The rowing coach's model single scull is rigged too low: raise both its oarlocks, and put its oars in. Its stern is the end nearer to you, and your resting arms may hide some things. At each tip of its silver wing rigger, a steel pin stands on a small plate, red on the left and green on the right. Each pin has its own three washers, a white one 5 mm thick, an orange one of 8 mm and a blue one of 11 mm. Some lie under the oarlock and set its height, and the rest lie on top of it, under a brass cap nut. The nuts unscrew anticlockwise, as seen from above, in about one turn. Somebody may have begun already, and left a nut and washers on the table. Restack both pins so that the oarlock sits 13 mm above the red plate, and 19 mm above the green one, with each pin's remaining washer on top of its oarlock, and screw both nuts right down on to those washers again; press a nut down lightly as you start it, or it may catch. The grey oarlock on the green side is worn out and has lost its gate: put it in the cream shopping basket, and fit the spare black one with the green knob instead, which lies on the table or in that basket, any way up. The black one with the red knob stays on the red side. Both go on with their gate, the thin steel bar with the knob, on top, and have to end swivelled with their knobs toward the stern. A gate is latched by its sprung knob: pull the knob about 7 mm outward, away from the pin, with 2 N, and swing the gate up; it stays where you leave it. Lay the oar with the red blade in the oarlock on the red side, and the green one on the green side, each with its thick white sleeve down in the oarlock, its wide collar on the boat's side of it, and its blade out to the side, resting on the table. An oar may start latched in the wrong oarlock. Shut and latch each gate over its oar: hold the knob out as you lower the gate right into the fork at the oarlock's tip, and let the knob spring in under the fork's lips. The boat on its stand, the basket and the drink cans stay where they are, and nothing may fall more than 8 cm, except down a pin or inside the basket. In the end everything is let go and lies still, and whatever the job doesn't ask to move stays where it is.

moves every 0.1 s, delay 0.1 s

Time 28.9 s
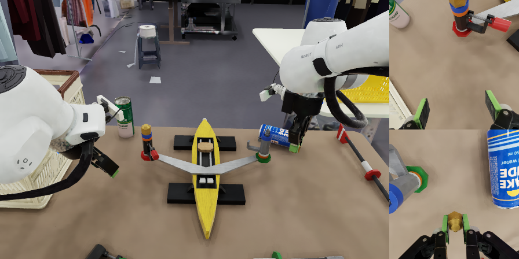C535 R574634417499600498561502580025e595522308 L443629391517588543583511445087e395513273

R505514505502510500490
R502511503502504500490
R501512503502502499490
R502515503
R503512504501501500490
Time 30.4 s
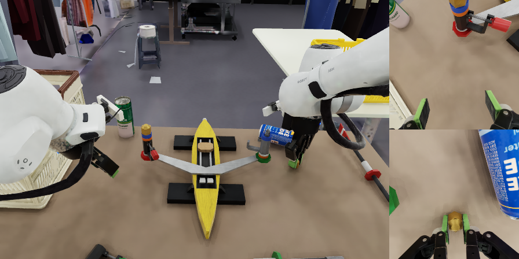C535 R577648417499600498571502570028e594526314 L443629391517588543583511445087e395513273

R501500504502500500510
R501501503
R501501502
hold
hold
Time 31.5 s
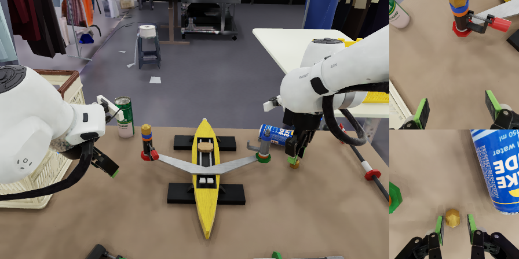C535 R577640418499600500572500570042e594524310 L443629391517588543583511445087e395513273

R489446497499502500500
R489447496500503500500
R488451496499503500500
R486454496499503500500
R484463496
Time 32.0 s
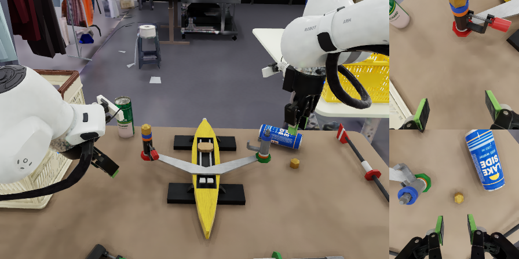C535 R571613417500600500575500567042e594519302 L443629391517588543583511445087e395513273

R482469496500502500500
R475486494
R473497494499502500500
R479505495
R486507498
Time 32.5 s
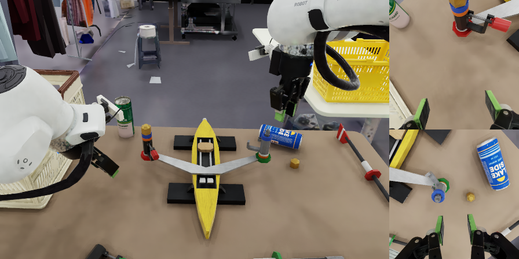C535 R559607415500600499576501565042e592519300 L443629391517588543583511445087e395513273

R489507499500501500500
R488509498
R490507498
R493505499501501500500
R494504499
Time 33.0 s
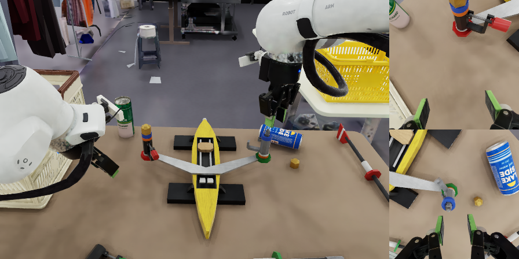C535 R554610414500600499577501564042e591519301 L443629391517588543583511445087e395513273

R494505499
R494504499
R494504499500501500500
R495504499
R498502500
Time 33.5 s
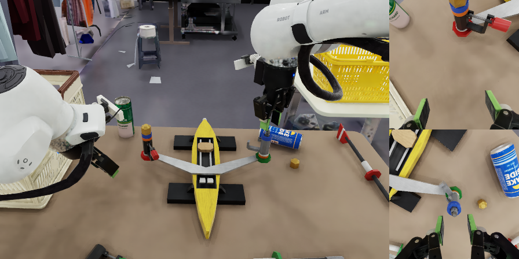C535 R551612413500600500578500563042e590520302 L443629391517588543583511445087e395513273

hold
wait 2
R500507501
R499513501
R499516501
R500511500
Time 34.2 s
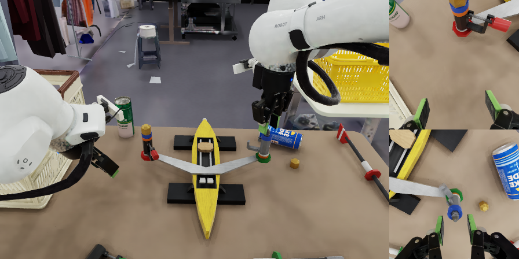C535 R551616414500600500578500563042e590520303 L443629391517588543583511445087e395513273

R500507499
R500507499
R500508500
R500508500
R500504500
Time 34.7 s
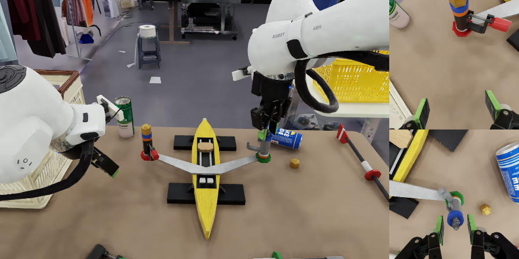C535 R551620414500600500578500563042e590521304 L443629391517588543583511445087e395513273

R500503500
R500503500
R500503500499500500460
R500502500499500500460
R500500500499500500461
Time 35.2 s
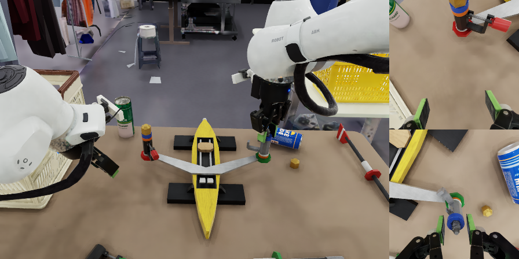C535 R551622414500600499578501563029e590521304 L443629391517588543583511445087e395513273

R500499500500500500472
R500500499500500500473
R500500500500500500473
R500500499500500500473
hold
R500490500
R500480500
R500470500
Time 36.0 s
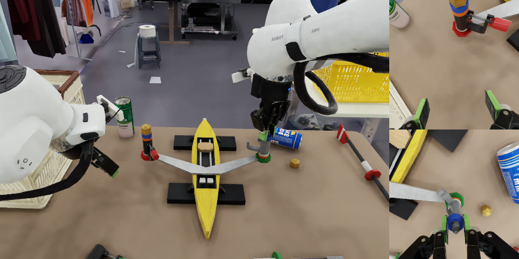C535 R551618414500600500578500563027e590521304 L443629391517588543583511445087e395513273

R500469499
R498480505499502500490
R497490510499505500490
R495508521500509500490
R494518528500511500490
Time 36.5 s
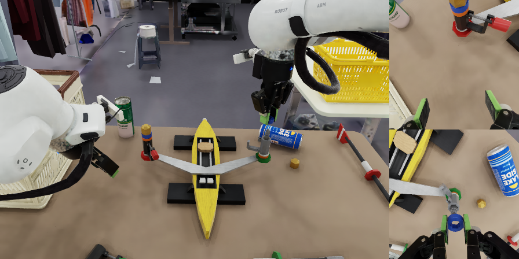C535 R550610417500600499582501557027e589522306 L443629391517588543583511445087e395513273

R495519526500509500490
R496521522500510500490
R497523519500512500490
R496526517500511499490
R496529515500511499490
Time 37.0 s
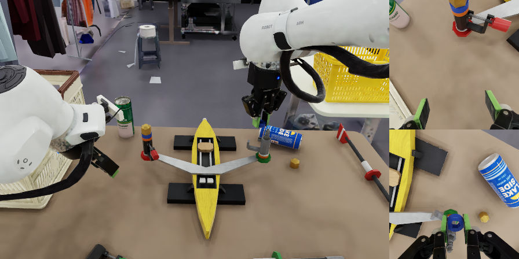C535 R549622428499600498592501539027e586529316 L443629391517588543583511445087e395513273

R497529512501512500490
R499531510501511500490
R499533509500511500490
R498528507500510500490
R497522507500508500490
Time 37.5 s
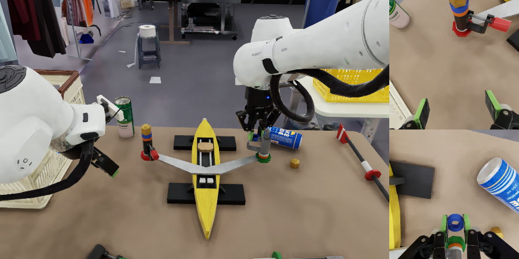C535 R548638432499600499598501520027e584535323 L443629391517588543583511445087e395513273

R499512504501504500490
R499510503
R500510502500501500490
R501513502
R500512503
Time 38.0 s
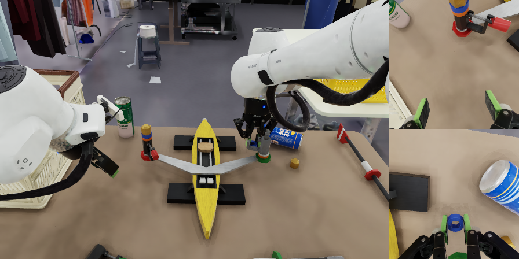C535 R548645433499600499599501516027e583538326 L443629391517588543583511445087e395513273

R499506502
R499505501
R499507501
R499509501
R500508501
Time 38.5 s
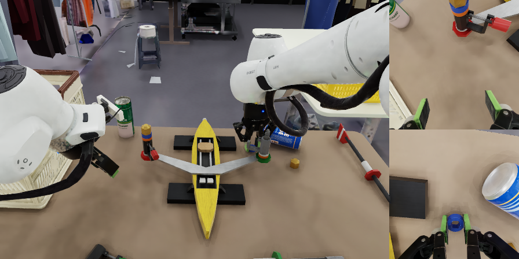C535 R548648433499600499599501516027e583539327 L443629391517588543583511445087e395513273

R500504501
R500502501501501500514
R500501501501501500514
R500501500500500500514
R500500500500500500507
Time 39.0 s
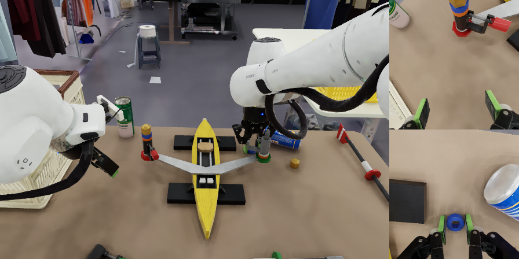C535 R547649434499600499599501515041e582540328 L443629391517588543583511445087e395513273

hold
hold
R501489500 L510495502500504499460
R501478500 L521491505500508499460
R509472499 L530487507499511498460
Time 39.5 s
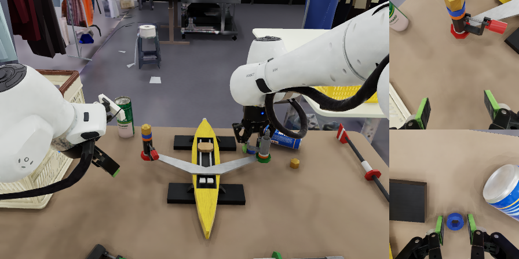C535 R548645434499600500599501515041e583539327 L447627391520588543579511440075e394513274

R515476499 L531487508498511498466
R521481500 L532485508498512497476
R513488499 L522491505499508498485
R515486498 L522492506499508498495
R521485498 L526491506500510499500
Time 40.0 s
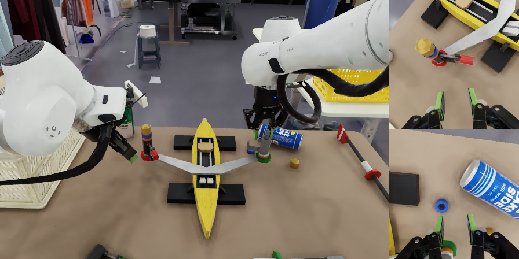C535 R555635434499600499599501515041e586534323 L460621394529588537568508427040e394513279

R531479499 L535485508499512498500
R521485498 L523491506499508498500
R517487498 L521494507499508498500
R521486498 L528494506499511498500
R531478499 L538491508499513498500
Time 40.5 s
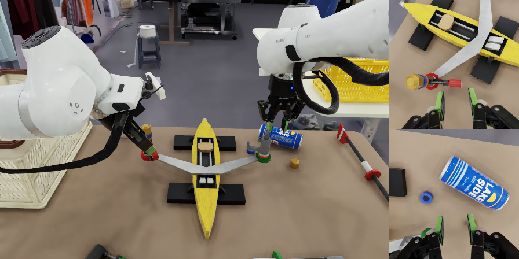C535 R567627434499600500599501515041e590531320 L475616397539587530553506416040e398514284

R521485498 L524495508499508498500
R516488499 L521497507499508498500
R520487499 L527497506499511498500
R531478499 L539495509499512498500
R521484498 L526499508499508499500
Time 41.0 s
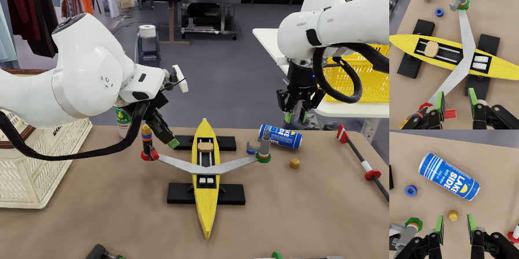C535 R580617433499600500599501515041e593528316 L491613400546586521537503407040e405516291

R515488499 L524499506499508498500
R517488500 L528497505499511497500
R527481500 L538498509499512497500
R519486499 L526501509500508499500
R511492499 L524499507500508499500
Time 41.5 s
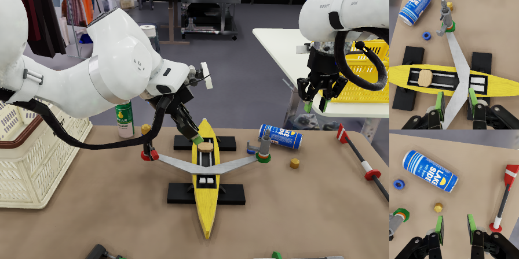C535 R589610433499600500599501515041e596526314 L504613403551585513522502402040e414519298

R510494500 L528497505499511498500
R516489500 L538497509498513497500
R512491499 L526501510499508498500
R506495499 L524499508499508498500
R504498500 L528496505500510498500
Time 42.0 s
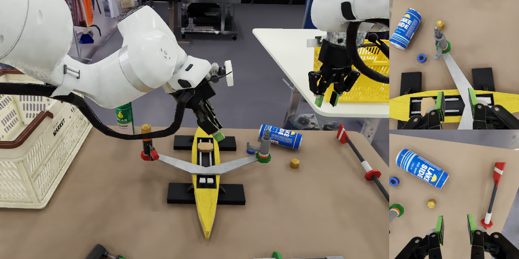C535 R595606432499600499599501515041e598525313 L518612406555584503504501400040e423526307

R506496500 L538497508499512498500
R505497500 L526501508499508499500
R503498500 L524499507499509498500
R502499500 L528496507499511498500
R502499500 L536497509499512498500
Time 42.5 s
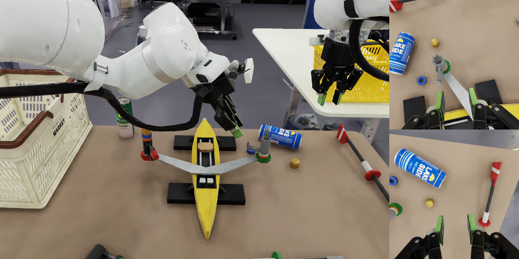C535 R597605433499600500599501515041e598525313 L534611408557582491485500401040e430535315

R502499499 L527501509499508499500
L519498506499506499500
L516496504500506499500
L518498505500507499500
L515501505499505499500
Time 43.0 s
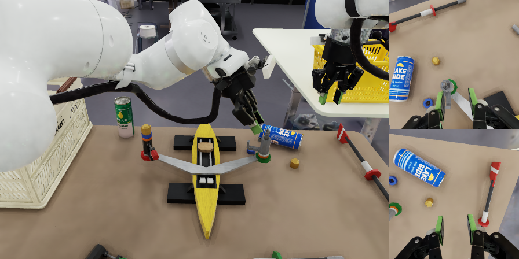C535 R597604433499600499599501515041e598525313 L546611411557580483472500404040e437547324

L511499504499504499500
L508497502500503500500
L508499501500503500500
L507500502
L507500502500502500500
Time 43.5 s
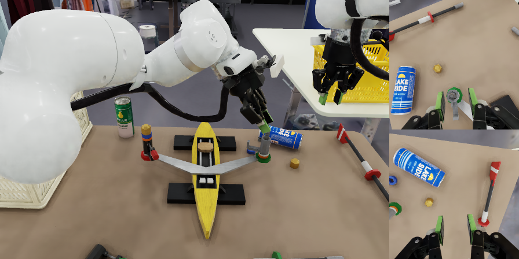C535 R597604432499600499599501515041e598525313 L550611412557580480467500406040e440556329

L507499501500503500500
L505498501
L501500502
hold
hold
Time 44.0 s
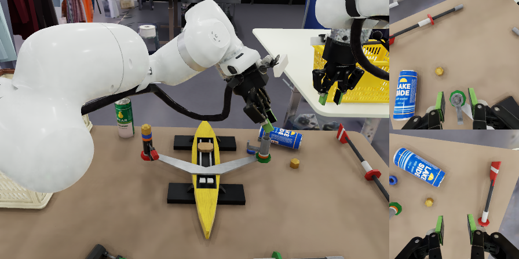C535 R597604432499600499599501515041e598525313 L552611413557579478465500407040e441561331

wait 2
L499503501499499500500
L498507503499498501500
L499517503
L501522501
L501519500
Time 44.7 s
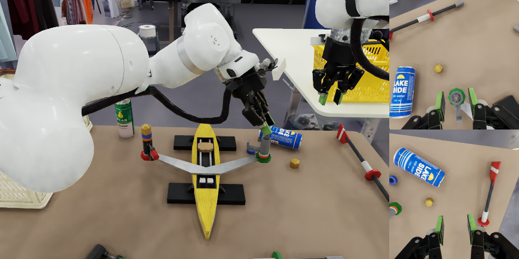C535 R597604432499600499599501515041e598525313 L551617413556580478466498406040e441561331

L501514500
L500510500
L501511500
L501509501
L501506501
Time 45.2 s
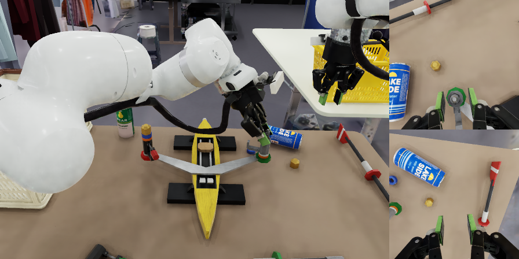C535 R597604432499600499599501515041e598525313 L551623413556580478466498406040e441561331

L501506501
L501507501
L501507501
L501505501
L501503501
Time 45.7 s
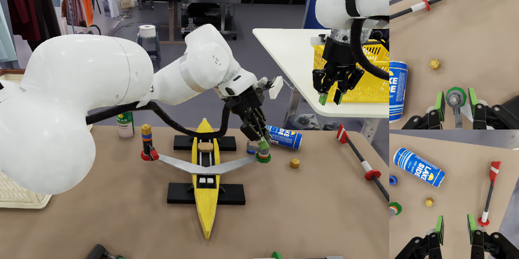C535 R597604432499600499599501515041e598525313 L551626413556580478466498406040e442562331

L501502501500500499460
L501501501500500499460
L501501501500500499463
L501500500500500499473
L501500500500500499475
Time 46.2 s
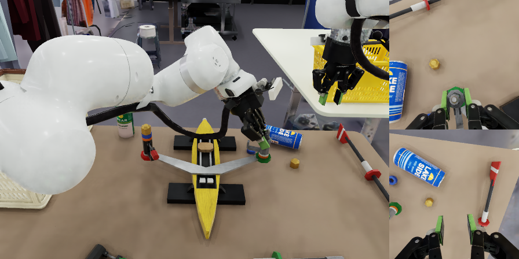C535 R597604432499600499599501515041e598525313 L551626413556580478466498406025e441562332

L500500500500500500475
L500500500501500500475
hold
L500490500
L500479500
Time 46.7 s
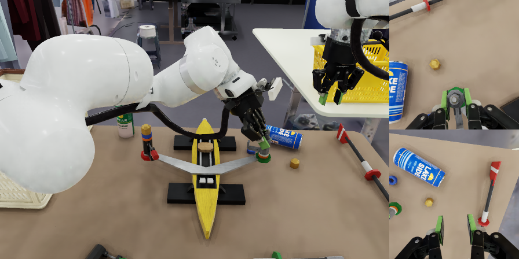C535 R597604432499600499599501515041e598525313 L551626413557580479466499406025e441561331

L500468500
L500465500
L500467499
L500467499
L498468500
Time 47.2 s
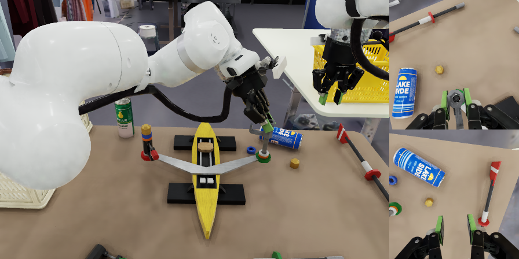C535 R597604432499600499599501515041e598525313 L552609413557580479466500406025e440558330

L496469500
L483476501499495501490
L472482500498491502490
L476491498499493502490
L477493497499494502490
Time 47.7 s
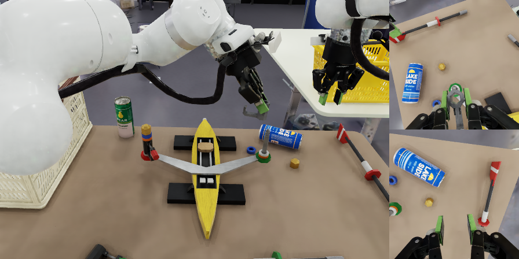C535 R597604432499600499599501515041e598525313 L543596413557581483474497403025e435549327

L475496501499491502490
L463492501498489503490
L473490497499493501490
L477494498499493501490
L474497501499491502490
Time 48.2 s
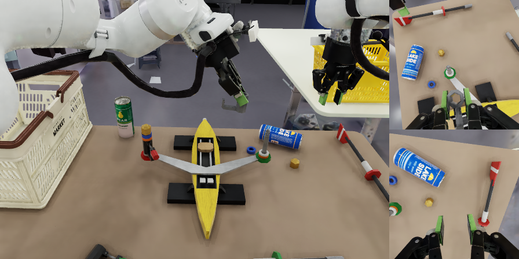C535 R597604432499600499599501515041e598525313 L531593414556582489489495401025e427535319

L463490500499489503490
L473490498499493502490
L477495499499493502490
L473496501498491502490
L462490500499489502490
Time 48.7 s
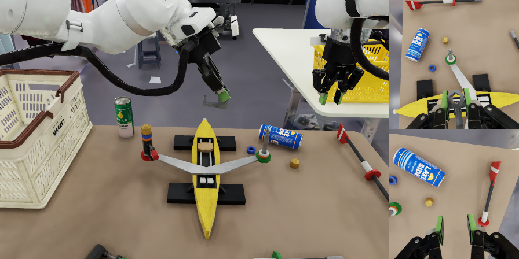C535 R597604432499600499599501515041e598525313 L518590415555584495503493400025e421529313

L473491497499493501490
L477496499499493502490
L473498502499491503490
L462493501499489503490
L473494497499493501490
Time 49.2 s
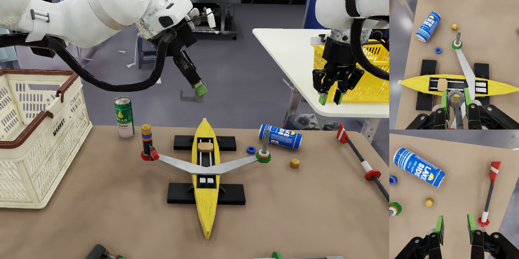C535 R597604432499600499599501515041e598525313 L502586416552585503519491402025e415523306

L476499499499493502490
L472501502499490502490
L461497500499489503490
L473496497499493502490
L477500499499493502490
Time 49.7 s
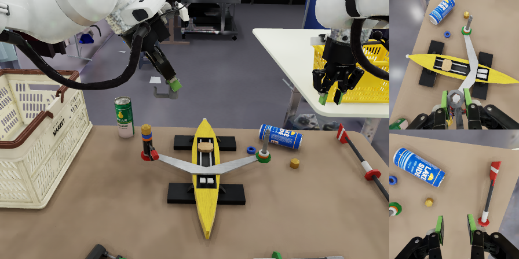C535 R597604432499600499599501515041e598525313 L485584415548587509536490407025e407518299

L472502502498491502490
L460500501499489502490
L473498498499493501490
L477500498499493502490
L472502501498491503490
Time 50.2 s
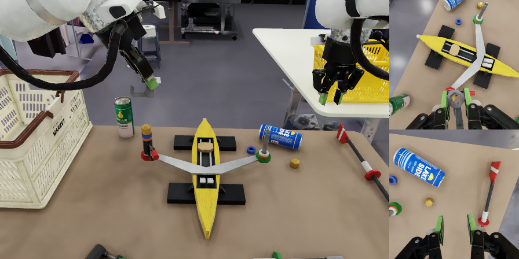C535 R597604432499600499599501515041e598525313 L473584416544589514549489414025e402516293

L460499501499489503490
L473498498499493501490
L476500498499493502490
L472502501498491502490
L460500501499489503490
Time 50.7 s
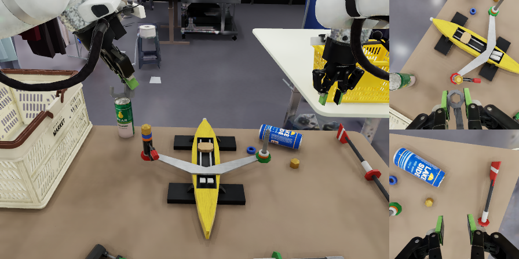C535 R597604432499600499599501515041e598525313 L457584417538591518563490423025e398515289

L473498498499493501490
L477500498499493502490
L472501501499490502490
L460500501499489503490
L474498498499493501490
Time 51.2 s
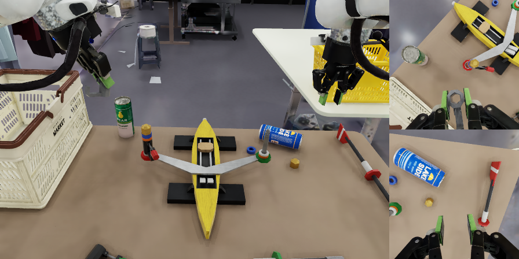C535 R597604432499600499599501515041e598525313 L440584418531592523575491435025e395514286

L476500498498493502490
L471501500498491502490
L460500500498489503490
L474499498499493501490
L477500499499493502490
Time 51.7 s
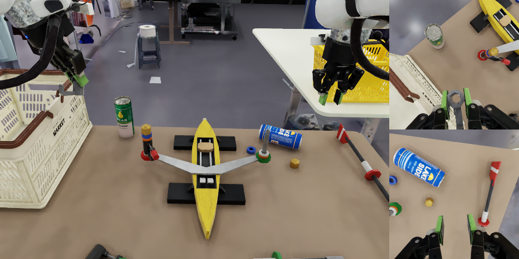C535 R597604432499600499599501515041e598525313 L426584418525594525584492446025e392514282

L471501500499491502490
L460499500499489503490
L475499498499493501490
L477500499498493502490
L470501500498490502490
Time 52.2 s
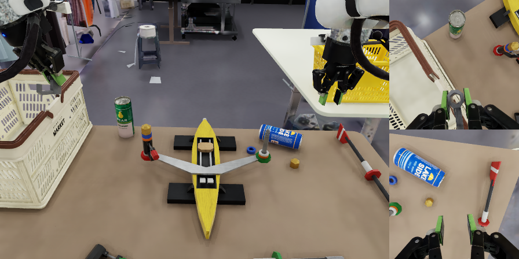C535 R597604432499600499599501515041e598525313 L413584418519595526591493459025e390513280

L459499501498489503490
L475498499499493501490
L478499499499493502490
L471500500498491502490
L462500500498490503490
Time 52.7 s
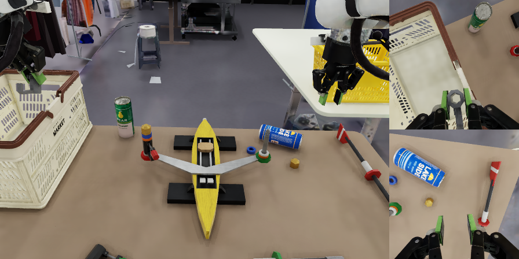C535 R597604432499600499599501515041e598525313 L397584419511596527597496475025e390513280

L474499500499493501490
L482499500499494502490
L481500500499494501490
L479500500499494501490
L484500500499496501490
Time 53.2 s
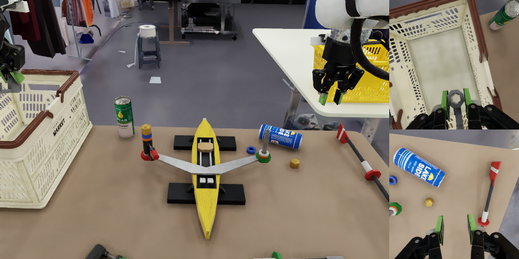C535 R597604432499600499599501515041e598525313 L385584419506596526599498486025e389514281

L489500500499497501490
L490500500499497501490
L490500500499497501490
L491500500499497501490
L492499500
